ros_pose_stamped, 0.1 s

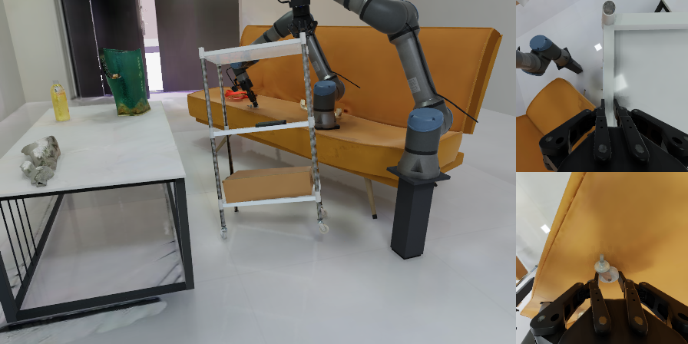R 230 -857 388, -34 29 -89, -43 -89 -13, 40. L 251 -123 802, 3 34 -94, 89 -44 -13, 18. Camera 1017 1517 910, -30 -88 -36, -95 32 -1
right_pose: {position: {x: 0.2299, y: -0.8569, z: 0.3884}, orientation: {x: -0.951, y: 0.204, z: 0.204, w: 0.110}}
right_gripper: {position: 0.0401}
left_pose: {position: {x: 0.2506, y: -0.1226, z: 0.8024}, orientation: {x: -0.842, y: -0.511, z: -0.101, w: 0.140}}
left_gripper: {position: 0.0183}

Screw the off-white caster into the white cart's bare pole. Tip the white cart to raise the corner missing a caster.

right_pose: {position: {x: 0.2459, y: -0.8532, z: 0.4261}, orientation: {x: -0.955, y: 0.196, z: 0.194, w: 0.113}}
right_gripper: {position: 0.0005}
left_pose: {position: {x: 0.2494, y: -0.0979, z: 0.8046}, orientation: {x: -0.844, y: -0.513, z: -0.096, w: 0.127}}
left_gripper: {position: 0.0003}
